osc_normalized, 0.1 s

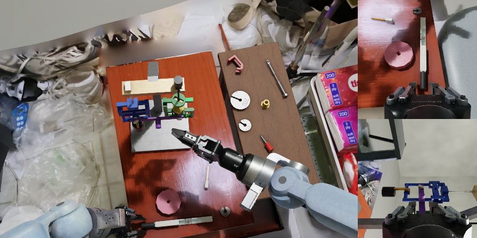R 418 -27 238, 57 82 0, 0 0 100, 26. L 233 85 18, -1 -50 -87, -100 2 -1, 28. Camera 108 6 1352, 30 -4 -95, -13 -99 0

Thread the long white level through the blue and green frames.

[0.000, 0.000, 0.000, 0.000, 0.000, 0.000, 0.48, 0.000, -0.007, -0.013, 0.000, 0.000, 0.000, 0.47]
